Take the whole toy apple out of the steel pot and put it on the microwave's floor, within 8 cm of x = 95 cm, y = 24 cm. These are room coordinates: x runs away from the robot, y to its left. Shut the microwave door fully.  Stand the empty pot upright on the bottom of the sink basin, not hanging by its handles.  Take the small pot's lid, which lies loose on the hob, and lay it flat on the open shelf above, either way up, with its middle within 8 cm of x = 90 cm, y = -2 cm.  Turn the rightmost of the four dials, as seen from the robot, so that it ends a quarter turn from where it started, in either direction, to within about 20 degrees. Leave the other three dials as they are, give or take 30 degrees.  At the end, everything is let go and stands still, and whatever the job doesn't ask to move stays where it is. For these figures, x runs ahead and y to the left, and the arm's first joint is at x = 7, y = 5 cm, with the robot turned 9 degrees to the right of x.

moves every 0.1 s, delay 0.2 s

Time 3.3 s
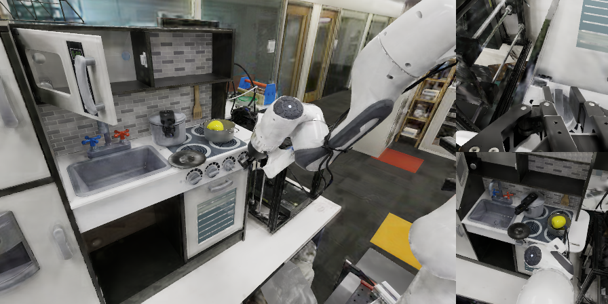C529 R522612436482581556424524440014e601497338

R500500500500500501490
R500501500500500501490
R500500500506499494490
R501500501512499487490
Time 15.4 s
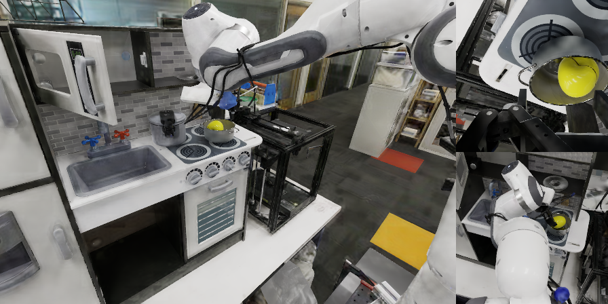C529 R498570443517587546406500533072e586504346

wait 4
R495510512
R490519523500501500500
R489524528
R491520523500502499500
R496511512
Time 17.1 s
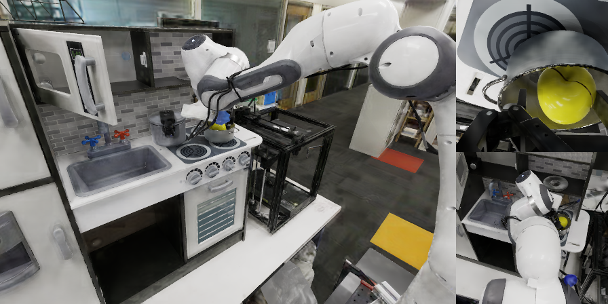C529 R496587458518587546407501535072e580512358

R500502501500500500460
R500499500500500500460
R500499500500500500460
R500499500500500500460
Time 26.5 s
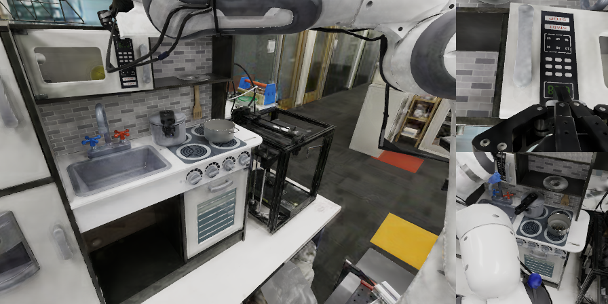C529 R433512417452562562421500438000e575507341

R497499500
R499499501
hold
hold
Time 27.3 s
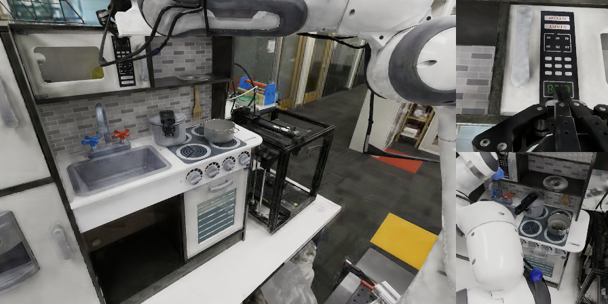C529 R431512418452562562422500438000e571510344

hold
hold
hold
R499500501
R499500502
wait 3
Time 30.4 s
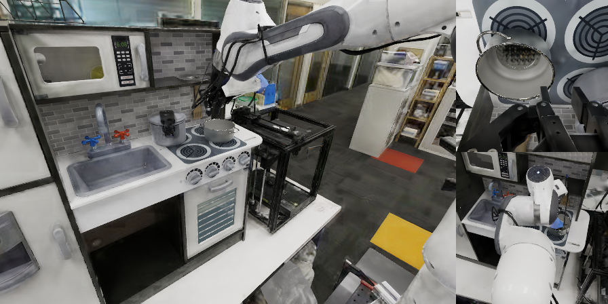C529 R489566440475591534419500441029e595498338

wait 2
R496516506500501500500
R491531512500503500500
R488537516
R489530514
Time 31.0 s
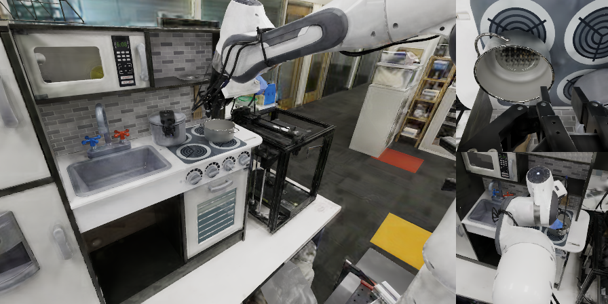C529 R489570441476591534419500442029e594499340

R494518509
R495516507
R495516507
R495515508
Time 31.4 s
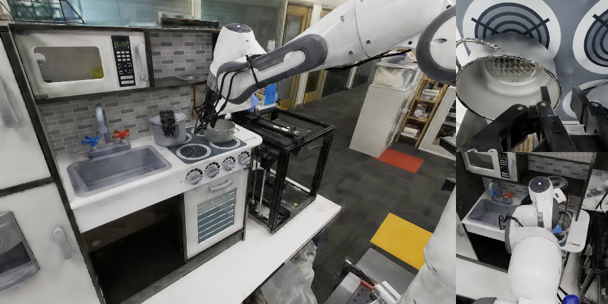C529 R485582446476591534418500443029e590503347

R497508505500501500471
R498502502500501500471
R500498501501500500474
R500500500500500499484
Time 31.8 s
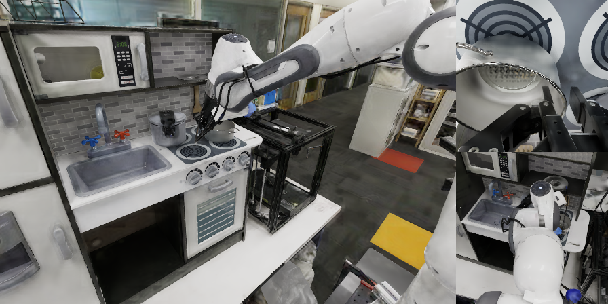C529 R484587448476591534418499443020e588505350

R501501500500500499494
R501501500500500499495
R500500501500500500495
R500500501500500500495
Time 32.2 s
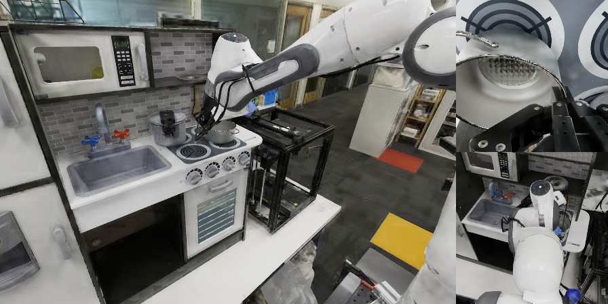C529 R484587448476591534418500443005e588504350

hold
R500493498
R501485497
R504478491
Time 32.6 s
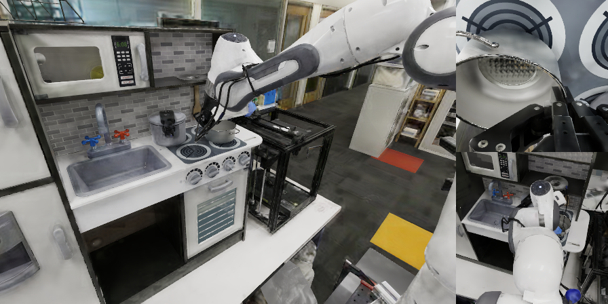C529 R484587448476591534418500443005e588504350

R505477485
R504488489
R502497496
R500502501
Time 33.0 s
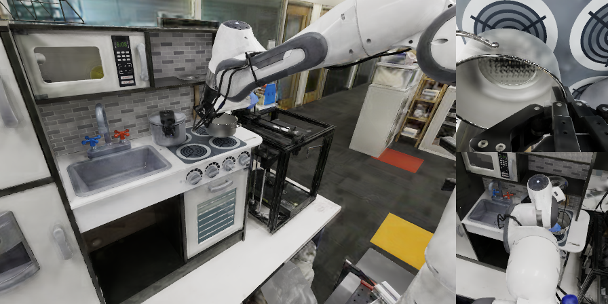C529 R485578444477591534418500443005e590502346

hold
R499498500
hold
hold
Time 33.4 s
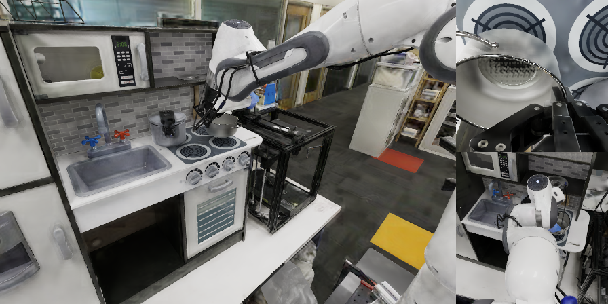C529 R485579444476591534418500443005e591501344

hold
R500499480500496500495
R500499460500492500495
R501499441500490501495
R503500437500488501495
R500501437500487501495
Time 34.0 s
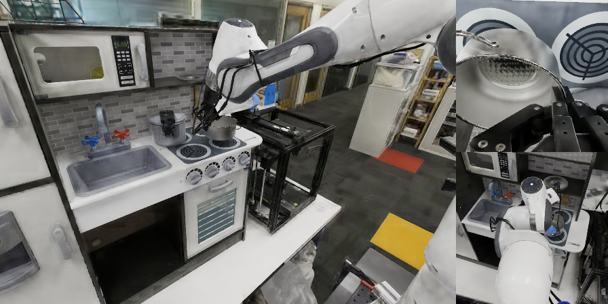C529 R484578433474591532423500437005e593499339

R497500438500488500495
R487500442500489500495
R479501447500489501495
R467502453500489501495
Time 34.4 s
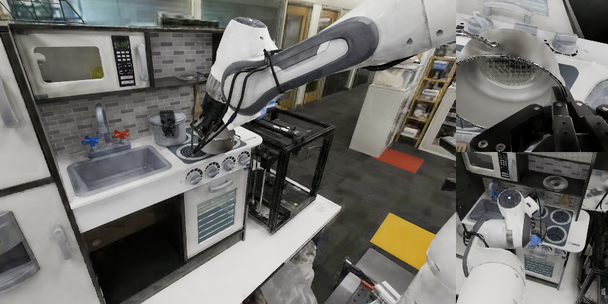C529 R483578406469591526436500423005e599495324

R460502457500490501495
R453502459500491500495
R452502461500491500495
R452502471500492500495
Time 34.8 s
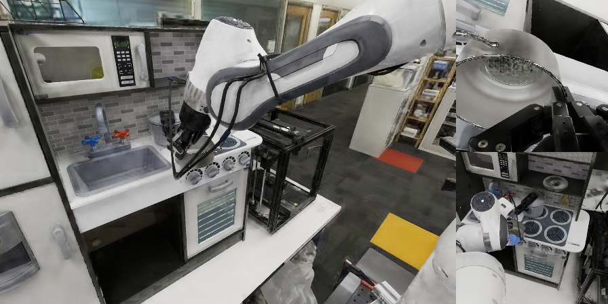C529 R468579384464591521450500413005e597495322

R451501480500493500495
R452503498500495500495
R452503507500497500495
R453503518500498500495
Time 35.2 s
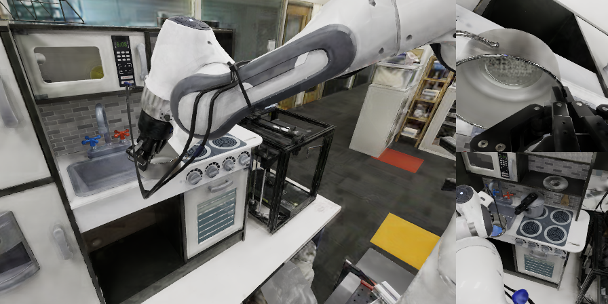C529 R448580372461591516461499408005e586500331

R451502522500498499495
R455506523501498499495
R459510521501498499495
R473518512
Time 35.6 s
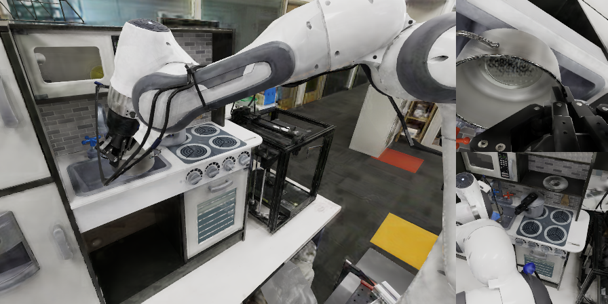C529 R429581379461591514465499406005e571510343

R484524508
R494531504
R496534502
R499528501
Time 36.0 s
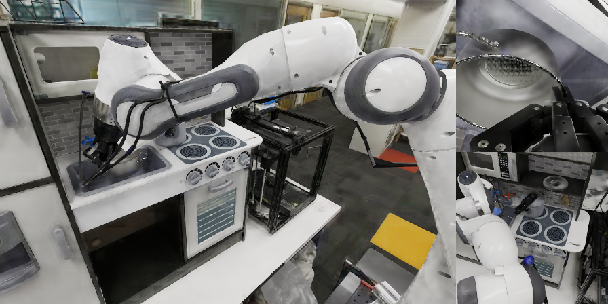C529 R419590384462591513466499406005e561521349

R499518501
R500510500
R499511500
R499508500500499501514
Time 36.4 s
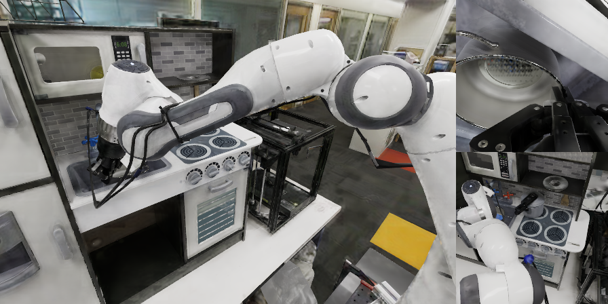C529 R419600385461591514466500406005e559523350

R498504501500499501513
R500500500500500500512
hold
hold
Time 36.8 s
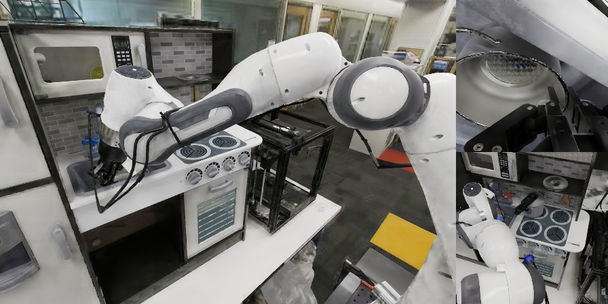C529 R418602385461591513467499406016e559524350

hold
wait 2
R505489498
R510477497
R516469495
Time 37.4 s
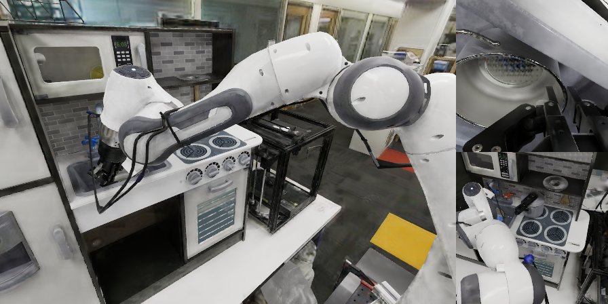C529 R419601385461591513466499406017e560522349

R517471493
R521473489
R527470486
R533468482500500500540
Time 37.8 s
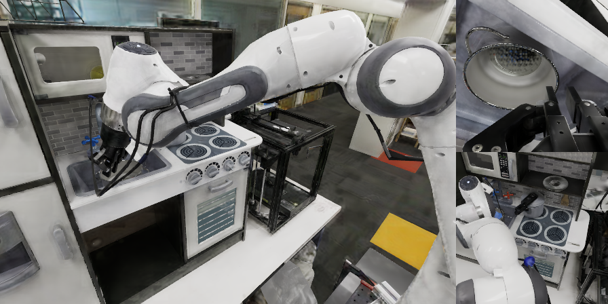C529 R424590382461591514466500406017e566516346

R534469480500500500540
R526479484500499500540
R519485489500499500540
R508495496500500500540
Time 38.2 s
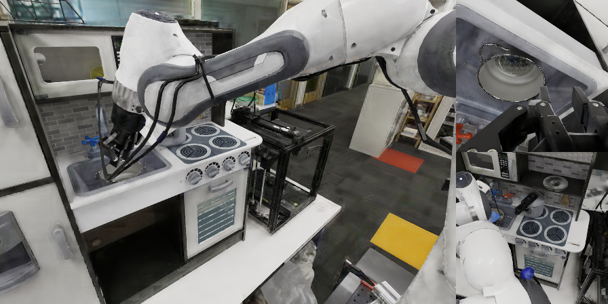C529 R436576375461591514466500406035e577505339

R502500499500500500538
R499502500500500500529
R499501500500500500519
R499499500500500500510
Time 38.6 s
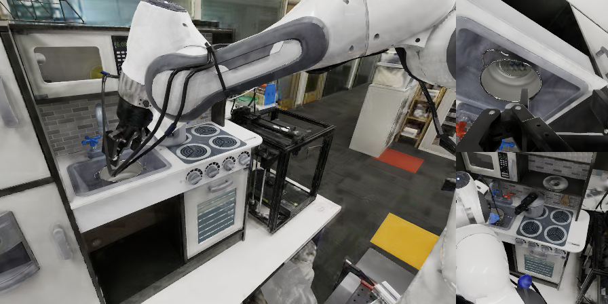C529 R440574373461591514466500406073e581502336

hold
hold
hold
hold
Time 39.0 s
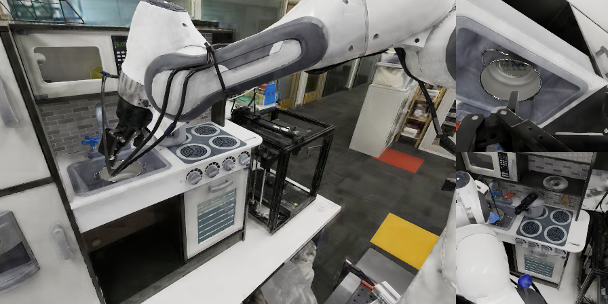C529 R440574373461591514466500406088e581502336

hold
hold
hold
hold
